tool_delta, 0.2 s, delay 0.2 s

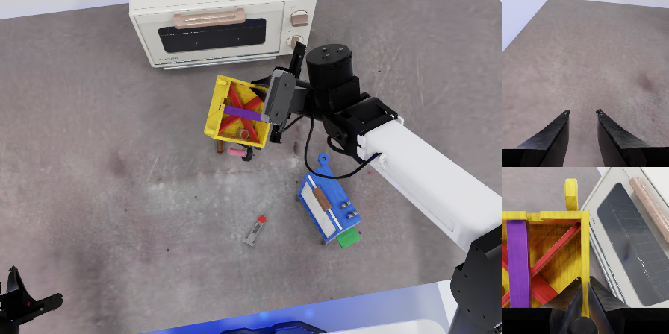R 9 599 378, -70 49 51, 26 -49 83, 6. L -361 572 36, -33 48 81, 93 0 37, 23. Camera 764, 0 94 34, 100 0 0

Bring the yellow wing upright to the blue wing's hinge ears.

R500551430479528465494 L500500500500500500499
